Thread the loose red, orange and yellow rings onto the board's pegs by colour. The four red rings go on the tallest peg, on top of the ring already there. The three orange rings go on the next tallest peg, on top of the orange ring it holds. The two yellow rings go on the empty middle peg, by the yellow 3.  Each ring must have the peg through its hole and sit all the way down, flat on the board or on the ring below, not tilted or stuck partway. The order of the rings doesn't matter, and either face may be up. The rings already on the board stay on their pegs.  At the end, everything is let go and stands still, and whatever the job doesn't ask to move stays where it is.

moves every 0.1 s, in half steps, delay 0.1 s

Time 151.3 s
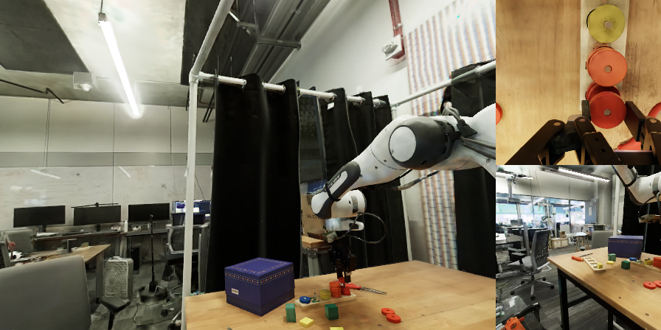C492 R581579483499600499473501596036e599478370

R502516499
R501518498
R501516496
R501518496
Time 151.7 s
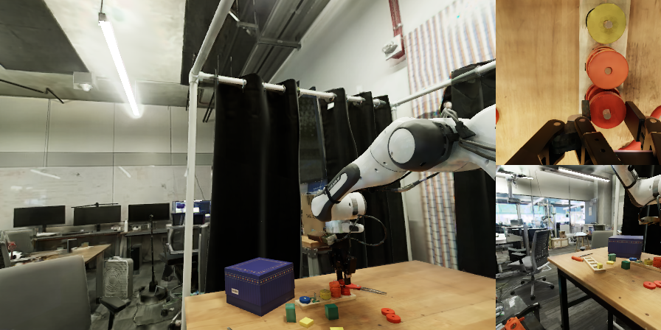C492 R581580484499600499473501596036e599479371

R501520496
R503516495
R502518493
R502520493
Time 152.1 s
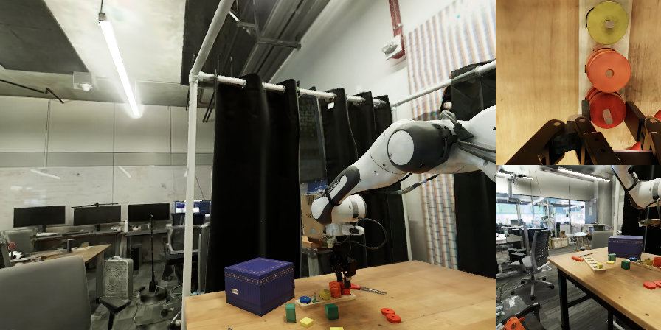C492 R581583484499600499473501596036e599479371

R502518493
R502514493
R502514493
R502514493
R502514493
R502514493
R502514493
R502512493
R502512493
R501504491502500499518
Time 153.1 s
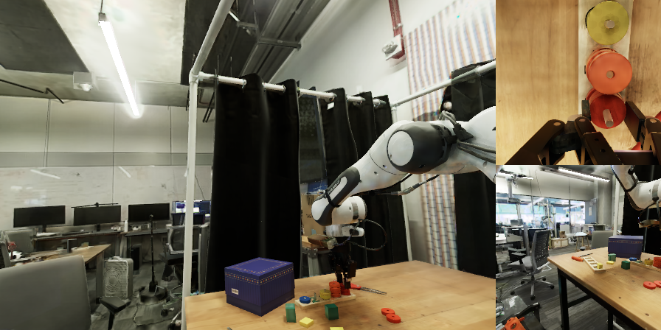C492 R581583484499600499473500596036e598480372

R501496491502500499518
R501484491502500499518
R503470491500500500511
R503444491500486500500
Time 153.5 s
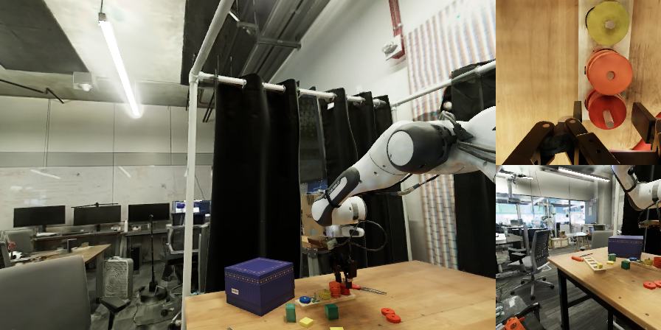C492 R581584484499600500473500596052e598479371

R505420488500470500500
R519418461499462498500
R532426434498458499500
R537444422496464501500
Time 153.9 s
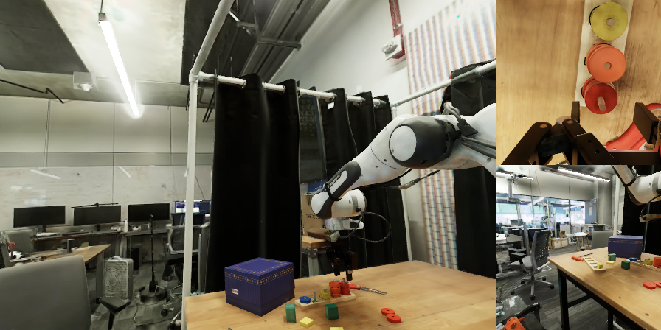C492 R582575484500600502459498591054e599476368

R546464402496464501500
R548478391496464501500
R545486394498466501500
R545492392501466502500
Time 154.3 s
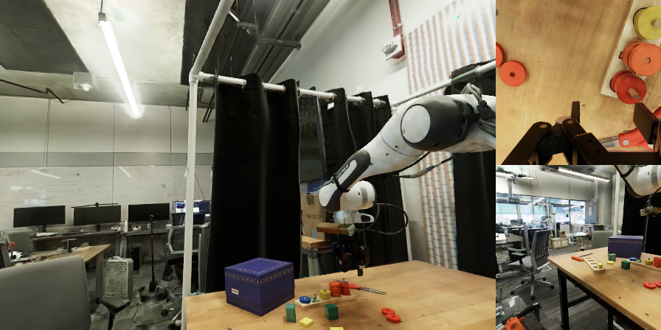C492 R588572474500600499444501583054e602469360

R544496390501464502500
R542498397501466502500
R541514400501464502500
R535524410502466501500
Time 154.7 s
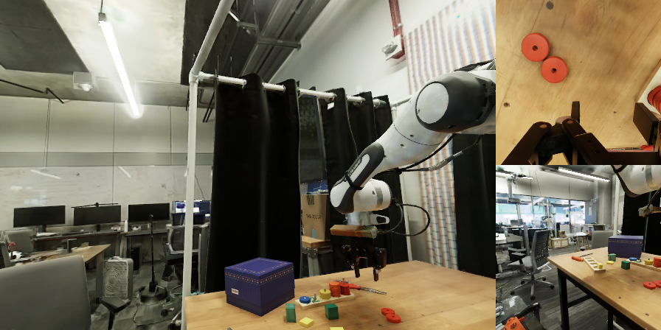C492 R595573462500600499431501572054e605463352

R530530420502468501500
R522524435502476501500
R515522452502476501500
R508518464503476503500
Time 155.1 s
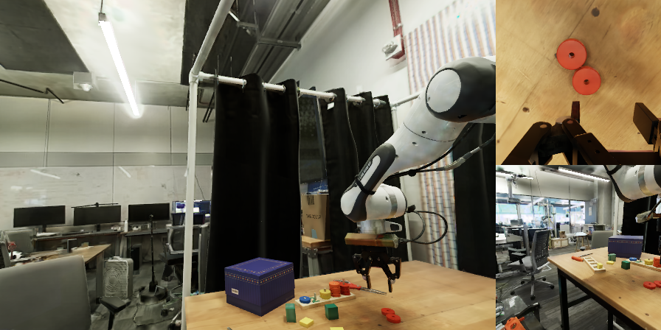C492 R599579454500600498422501562054e606460347

R506518473503476503500
R506516477502480501500
R504512480502482501500
R504506484502488501500
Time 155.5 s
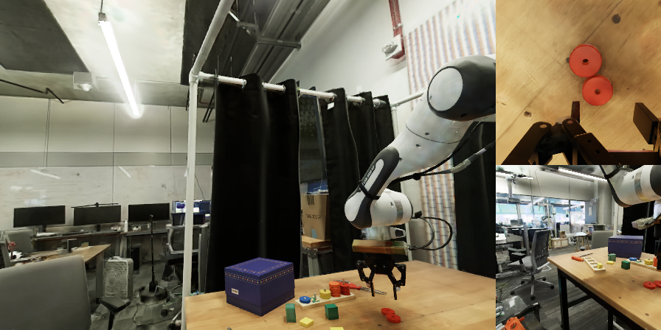C492 R600583452500600499416501554054e606460347

R502506487502484501500
R503508491502478501500
R503510491502474501500
R504510493502476501500
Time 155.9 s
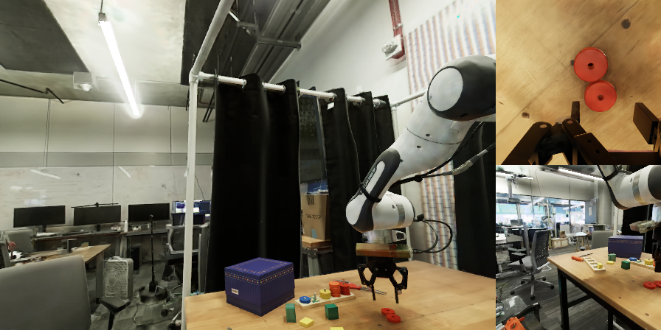C492 R599585451500600499411501546054e606460347

R503506495501484502500
R503502495501490502500
R501500498501494502500
hold
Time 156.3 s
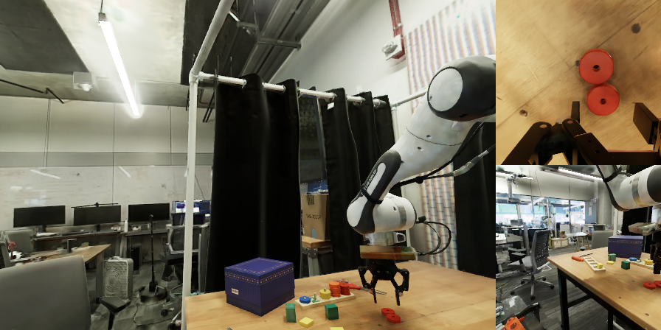C492 R600586450500600499408501540054e606460347

hold
hold
hold
hold
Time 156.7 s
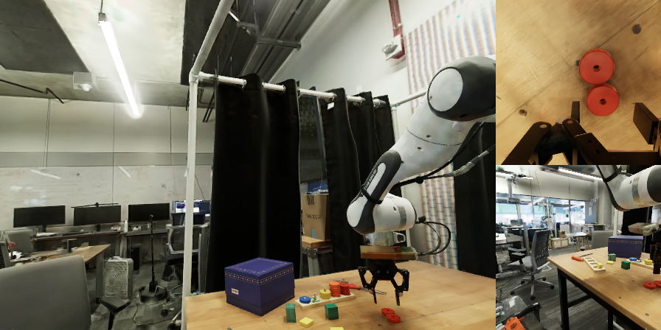C492 R600586450500600499408500539054e607460347

hold
hold
R499498496
R499498496
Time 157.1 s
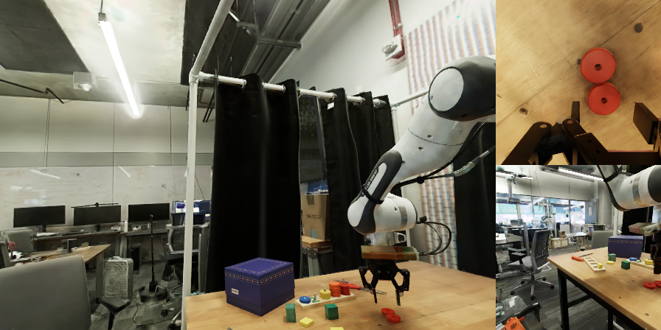C492 R600586450500600499408500539054e607460347

R499496496
R499496498
R499496498
R499496498
R499496498
R499496498
R499496498
R499496498
R499496498
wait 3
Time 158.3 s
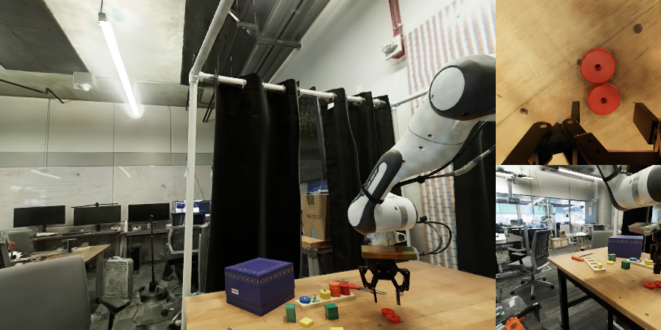C492 R600586450500600500408500539054e607460347

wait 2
R500514500
R500522500
R500530500
R499528504
R500530508
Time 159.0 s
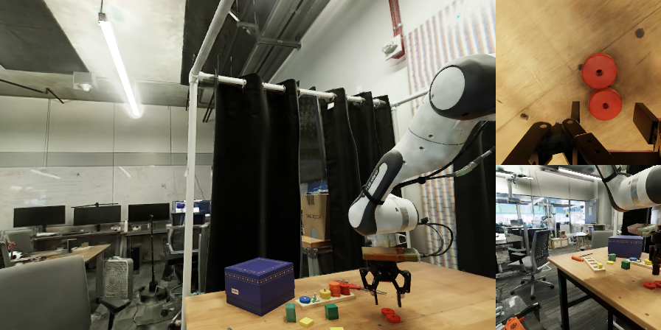C492 R600587449499600499408500539054e607460347

R499530511
R499530511
R499526511
R501526510
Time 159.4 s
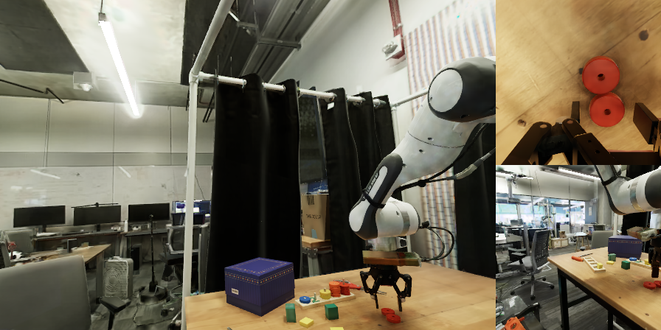C492 R600590448499600499408500539054e607461348

R501526510
R502524512
R502520512
R502516512502500499460
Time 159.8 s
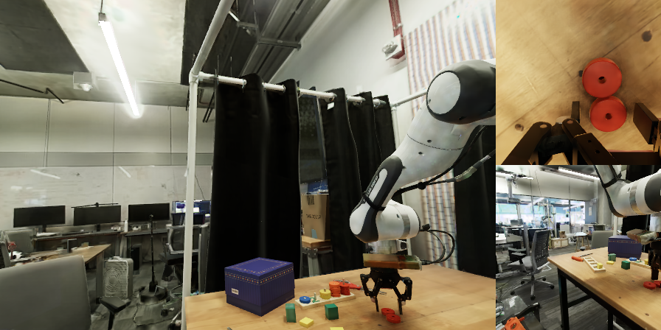C492 R600592448499600499408499539054e607461349

R502512512502500499460
R501512510502500499460
R501512510501500498460
R500512508499500498465
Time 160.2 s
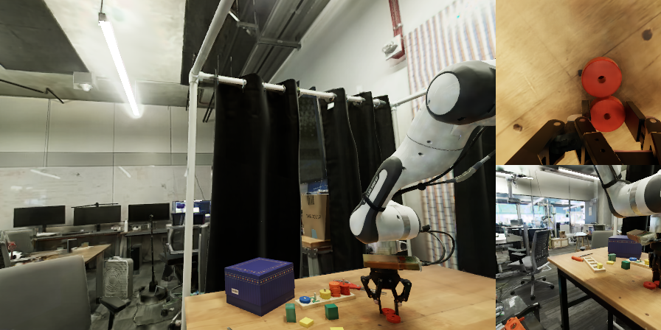C492 R600592449499600500408499539035e607461349

R502512508499500498465
R502512508499500498465
R502512508
R502512508
R502512508
R502512508
R502512508
R500512508
R500512508
R500512508
R502512508
R502512508
R500510508
R500510508
R502490508
R502470508
R501440510499516498490
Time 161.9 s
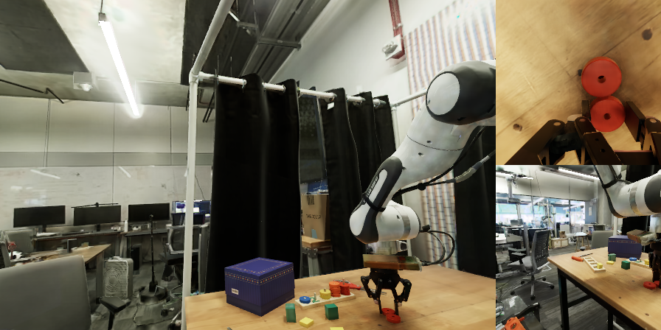C492 R600592449499600500408499539035e607461349

R500410508499534498490
R492376521498548499490
R480352531498554499490
R467372550498552501490
